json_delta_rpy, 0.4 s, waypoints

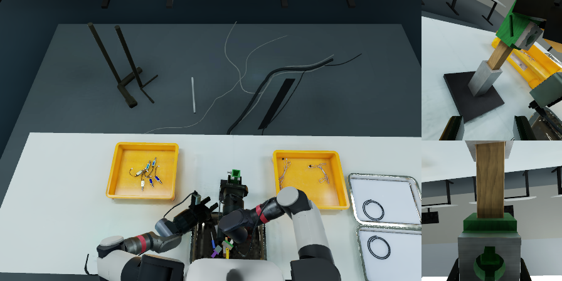R 409 -22 186, 95 -6 -31, 9 99 9, 36. L 320 77 96, 62 -74 -25, -58 -65 48, 45. Camera 30 56 1309, 45 3 -89, 3 -100 -2

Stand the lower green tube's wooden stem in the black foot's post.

{"right": {"position": {"x": -6.2, "y": 5.8, "z": -8.0}, "rotation": {"roll": -3.9, "pitch": -3.0, "yaw": 0.2}, "grip": 0.00}, "left": {"position": {"x": 0.6, "y": 0.2, "z": -0.8}}}
